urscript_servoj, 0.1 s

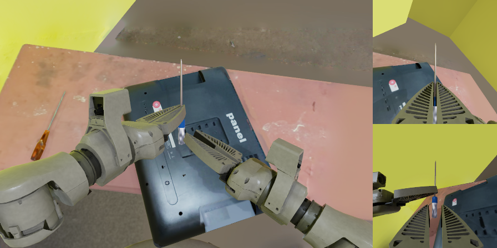R joints -69 -40 -3 -119 71 -27 11, 518 -69 183, 69 69 -23, 44 -65 -62, 29. L joints -2 61 78 -122 -106 5 24, 576 -38 203, 61 -63 -48, -37 -77 52, 3. Camera 303 0 713, 43 -9 -90, -7 -100 7
servoj([-1.1961, -0.7000, -0.0583, -2.0691, 1.2351, -0.4732, 0.1899]) # right
rq_move(194) # right
servoj([-0.0262, 1.0664, 1.3624, -2.1302, -1.8433, 0.0931, 0.4205]) # left
rq_move(248) # left

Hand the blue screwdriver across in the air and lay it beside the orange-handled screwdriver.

servoj([-1.2879, -0.7350, 0.0128, -2.1085, 1.2602, -0.4692, 0.2160]) # right
rq_move(182) # right
servoj([-0.0448, 1.0849, 1.3586, -2.1229, -1.8668, 0.1262, 0.4241]) # left
rq_move(255) # left
